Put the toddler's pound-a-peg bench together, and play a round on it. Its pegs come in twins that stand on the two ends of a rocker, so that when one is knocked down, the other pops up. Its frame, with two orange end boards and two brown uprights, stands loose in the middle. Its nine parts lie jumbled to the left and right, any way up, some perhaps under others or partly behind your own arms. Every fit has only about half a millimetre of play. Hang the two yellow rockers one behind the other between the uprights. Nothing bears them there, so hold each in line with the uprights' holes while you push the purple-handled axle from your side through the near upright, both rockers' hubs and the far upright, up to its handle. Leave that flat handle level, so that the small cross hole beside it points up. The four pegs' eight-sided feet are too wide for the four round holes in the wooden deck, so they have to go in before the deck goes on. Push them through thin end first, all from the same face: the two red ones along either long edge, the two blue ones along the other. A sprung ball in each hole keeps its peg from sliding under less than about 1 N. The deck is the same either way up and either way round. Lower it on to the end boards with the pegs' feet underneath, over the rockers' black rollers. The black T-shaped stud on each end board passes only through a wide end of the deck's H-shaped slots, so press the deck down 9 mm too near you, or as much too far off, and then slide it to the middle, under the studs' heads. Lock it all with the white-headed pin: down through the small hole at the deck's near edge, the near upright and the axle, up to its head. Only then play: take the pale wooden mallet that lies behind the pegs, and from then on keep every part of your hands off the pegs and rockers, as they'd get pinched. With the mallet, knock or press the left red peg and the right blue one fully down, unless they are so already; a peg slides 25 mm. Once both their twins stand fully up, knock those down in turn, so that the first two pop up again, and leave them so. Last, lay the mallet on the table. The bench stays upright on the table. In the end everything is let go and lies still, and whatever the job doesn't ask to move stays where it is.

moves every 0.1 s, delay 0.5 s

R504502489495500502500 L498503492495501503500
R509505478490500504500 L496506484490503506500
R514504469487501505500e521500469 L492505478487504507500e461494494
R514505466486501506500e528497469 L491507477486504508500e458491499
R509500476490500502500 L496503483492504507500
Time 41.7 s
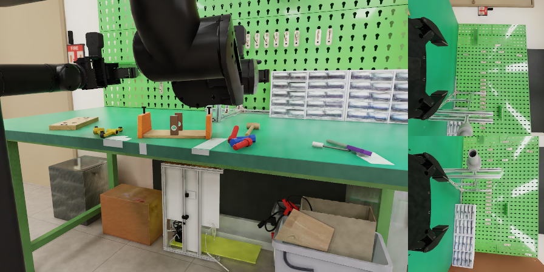C511 R537498483535500594594497465108e493491344 L426493523532494595595498468109e369491390

R509501476490500503500 L497503482491503506500
R511505470487500506500e521495483 L494508478486503508500
R512500476491501503500e521494486 L494501485491503506500e482493505
R513500476490501502500 L494501486492503506500e484493507
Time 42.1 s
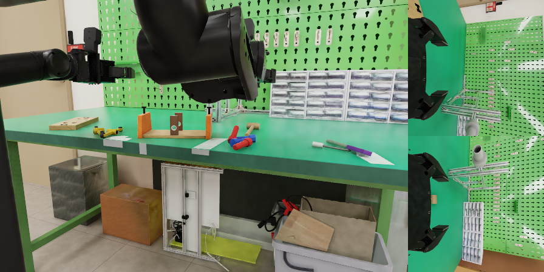C511 R542501473535518592593499464108e497491338 L423496516535513593594500465109e362490388

R511506471487500505500 L492508480487504508500
R513500477491501503500 L495502485491503505500
R512500477490501504500 L493499487492502506500
R512503471487501506500 L493505480487503508500
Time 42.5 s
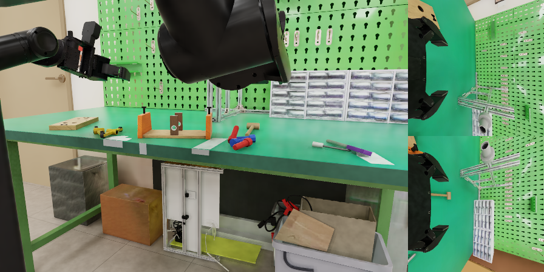C511 R546502463535533588593498464108e504490332 L422498509538529588592502460109e354488389

R514497479492501503500e514495501 L495499488492502505500
R513498479491501503500e516494502 L495498489492502505500
R514504470487501505500 L494505480487503507500
R515498478491501503500 L495498489492502505500
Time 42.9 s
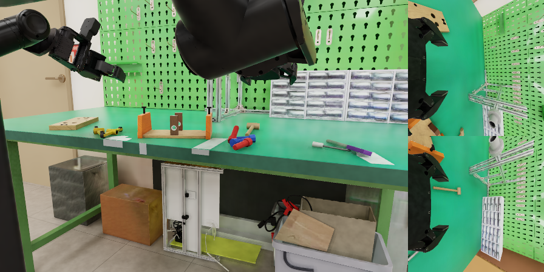C511 R549506451531554579593500464108e510488330 L420504500538551578589504454109e351486392

R513498479491501503500 L496499490492502504500e507498518
R512502472487501505500 L494505481488504507500e491488528
R513499480491502503500 L492502490491502506500
R520503472488502503500e543473487 L489504490490502507500
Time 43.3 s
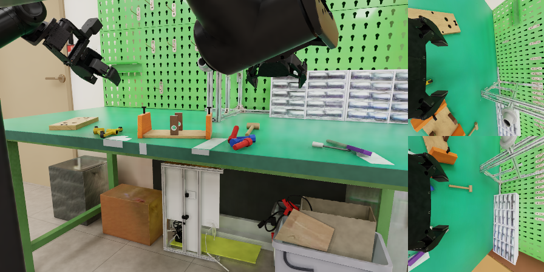C511 R553508441527567570593500464108e514486332 L417506493535565567587505450109e353486397

R519505468486501505500 L490507484488503508500
R518504474489502503500 L491507488490502507500e479479523
R514503479491501502500 L493506490491502506500e477476521
R508505481491500504500e523477491 L494506488492503506500
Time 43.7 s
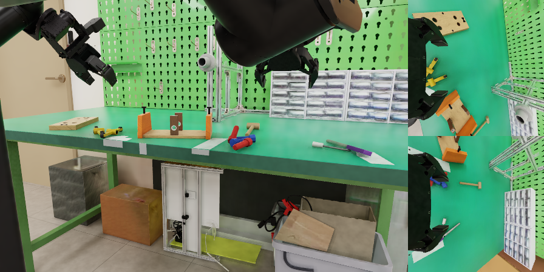C511 R556508433524577560593500463108e522482333 L416507486533575556584503446109e353483405

R511504481491501503500e525474489 L494506490493502506500
R510503484493501502500 L496504491494502504500e481476516
R507503489495500501500 L497503495496501503500e481476514
R505502492496500501500e514481491 L496502496497501504500
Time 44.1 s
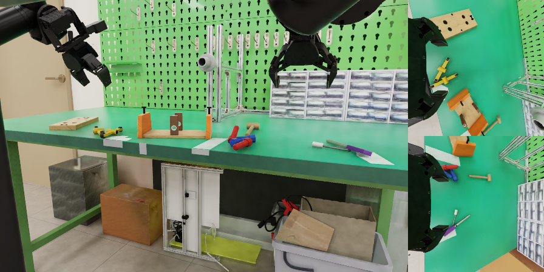C511 R560510422519586547592501462108e535473330 L414509480529586543582501443109e345476414

R503501492496500501500e516477489 L498502494497502503500
R506502490496500500500 L497502496497501502500e490483509
R504503491496500501500 L498502496497501502500e488480510
R502502492496500501500e512480493 L497501496498501503500
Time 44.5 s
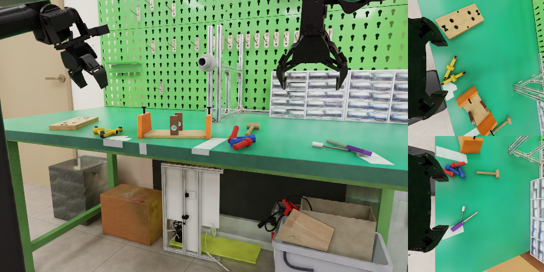C511 R564511416516591538592500461108e542465327 L412511476525591535581501441109e339468420

R503501493497500501500e514476492 L498501495497501502500
R504500494 L498501498
R502500498 Le497493504
Le497493503
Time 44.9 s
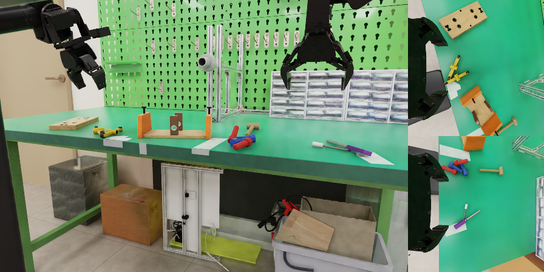C511 R564512413514593534592500461108e546458324 L411512474522593530580500439109e336463423

hold
hold
hold
R508505499502496502460 L500502502502506501460
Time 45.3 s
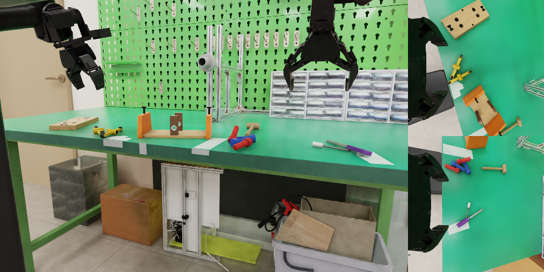C511 R565512411513594532592500461108e549453322 L411512472521594526579499439109e334459425

R515511499504493504460 L500504504503512502460
R522514498506491506460e508479486 L500505505504516502460
R524517497507488507460e513466482 L500506507505517503460e499491508
R531520492507486505460e512466485 L501505505505518503464e495485509
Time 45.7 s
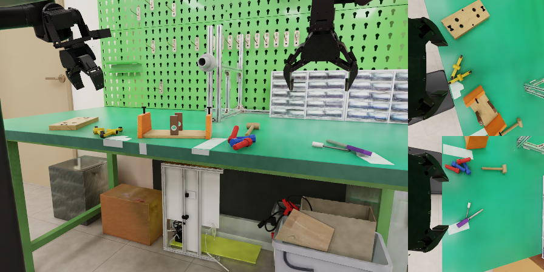C511 R565512411513594532592500461108e549453322 L411512473521594527579500439109e334459426

R531523490506485506471e508477492 L498504505505519504475
R531524489506485506487 L499504503505519504490
R530522492506487506500 L499503503505519504500
R528520495506489506500 L499502502505519504500e486467509
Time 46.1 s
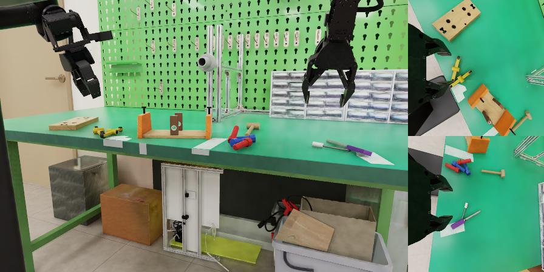C511 R573516413501591542596511474058e551450320 L411515474524593527564506424058e335458427

R526519498507489507500 L498502503505519504500e487467508
R521515500506491506500 L496502504504519504500
R517512502505494504500 L497502503503519503500
R510504504503497502500 L497502502501519502500
